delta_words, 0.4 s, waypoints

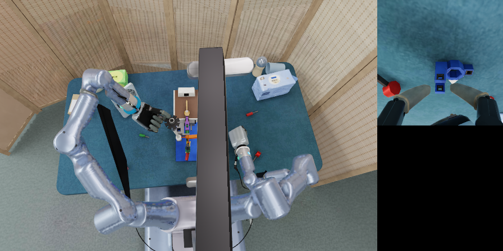R 253 1191 396, 36 92 14, -39 1 92, 25, tips 3 75 131, 5 124 138, -7 87 84, -25 86 81, -44 91 80. L -74 854 375, 99 2 -13, -2 100 3, 6, tips -1 77 133, 1 109 139, 11 83 87, 29 84 82, 48 90 80. Camera 1253, 0 93 37, 100 1 0

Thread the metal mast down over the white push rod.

R right 0 tipaway 0 open 5t500500500i500499500r500500500 L right 8 down 2 away 1 tipaway 0 close 6i500500500m500500500
